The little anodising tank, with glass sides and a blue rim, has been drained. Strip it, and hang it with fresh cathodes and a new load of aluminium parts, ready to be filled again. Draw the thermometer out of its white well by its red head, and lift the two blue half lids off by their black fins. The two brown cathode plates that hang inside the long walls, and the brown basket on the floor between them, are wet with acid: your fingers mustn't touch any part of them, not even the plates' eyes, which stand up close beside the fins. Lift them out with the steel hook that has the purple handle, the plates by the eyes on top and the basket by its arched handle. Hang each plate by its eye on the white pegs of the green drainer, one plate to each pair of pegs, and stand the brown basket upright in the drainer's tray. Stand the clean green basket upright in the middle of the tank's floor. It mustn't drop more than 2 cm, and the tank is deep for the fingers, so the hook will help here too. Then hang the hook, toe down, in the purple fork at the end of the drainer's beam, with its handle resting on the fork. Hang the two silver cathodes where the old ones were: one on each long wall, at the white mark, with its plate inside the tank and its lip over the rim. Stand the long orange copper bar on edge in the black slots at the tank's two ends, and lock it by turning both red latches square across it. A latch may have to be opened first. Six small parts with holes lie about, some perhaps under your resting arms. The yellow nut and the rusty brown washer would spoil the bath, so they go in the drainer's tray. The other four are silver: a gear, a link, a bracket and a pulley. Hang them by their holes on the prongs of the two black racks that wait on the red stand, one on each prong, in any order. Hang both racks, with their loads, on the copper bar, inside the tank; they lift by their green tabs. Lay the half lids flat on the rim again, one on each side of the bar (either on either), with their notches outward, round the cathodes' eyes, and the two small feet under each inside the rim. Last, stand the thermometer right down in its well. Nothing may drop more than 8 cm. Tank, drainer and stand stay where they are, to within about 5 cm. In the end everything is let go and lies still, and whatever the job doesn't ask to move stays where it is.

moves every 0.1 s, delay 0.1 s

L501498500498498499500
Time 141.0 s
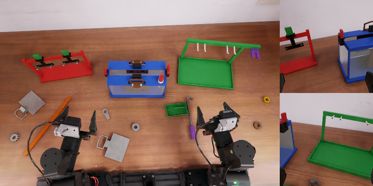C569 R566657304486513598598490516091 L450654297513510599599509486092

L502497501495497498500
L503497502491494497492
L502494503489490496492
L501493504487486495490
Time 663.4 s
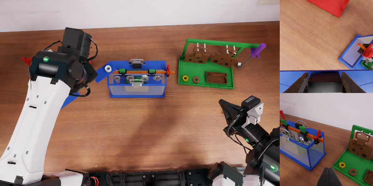C569 R565636301447521582584500554000 L455640321481592534581494559035

L531493510504514500490
L531490511506513500490
L532485514508513499490
L538485514508515499490
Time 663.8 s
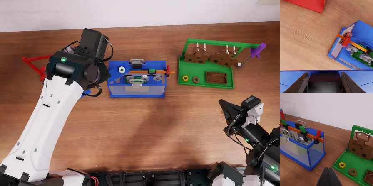C569 R565636301447521582584500554000 L464641323486591539588493547035

L542486514507517499490
L542487513507517499490
L542487513507518499490
L544486514507518499490
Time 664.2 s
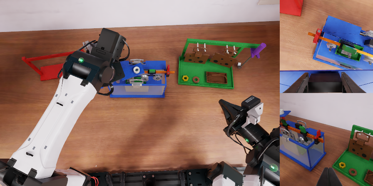C569 R565636301447521582584500554000 L477640327494589545595491531035

L542487513507518499490
L544488513507518499490
L544487512507519499490
L538486511506516499490
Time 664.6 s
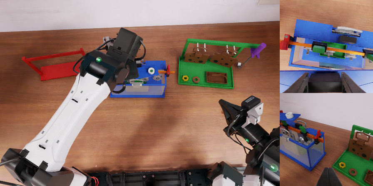C569 R565636301447521582584500554000 L491641331502587549599491512035

L531494509503513500490
L526502509501511500490
L519500508501508500490
L511503505499505500490
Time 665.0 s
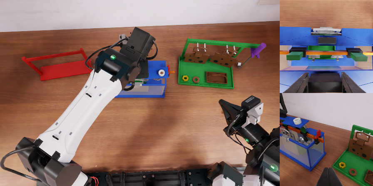C569 R565636301447521582584500554000 L498645333506588547600493501035

L505501505499502500490
L503502505499501500490
L502501505499500500490
L502500504499500500490
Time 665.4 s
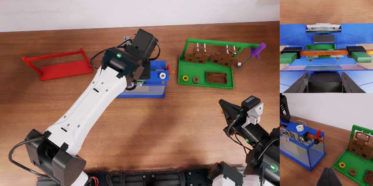C569 R565636301447521582584500554000 L498649333504590544600495500035

L503498503499501500490
L504497504
L504497504500501499490
L504496502
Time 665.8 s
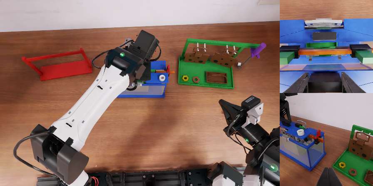C569 R565636301447521582584500554000 L499652333503591541600497500035

L504497500500500499490
L503495500
L502495501
L502495501
L502495501
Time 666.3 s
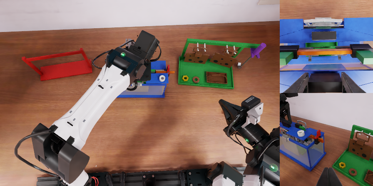C569 R565636301447521582584500554000 L499652333503592540600497500035

L502495502
L502494502
L502494502
L502494502
L502494502
L502494502
L502494502
L502494502
L502494502
L502495502
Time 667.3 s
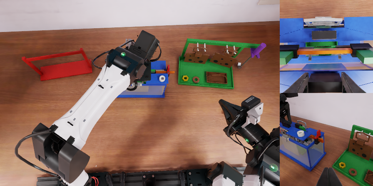C569 R565636301447521582584500554000 L499652333503592540600497500035

L501497501
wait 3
L500502502
L501506504500498500490
L501506504500499500490
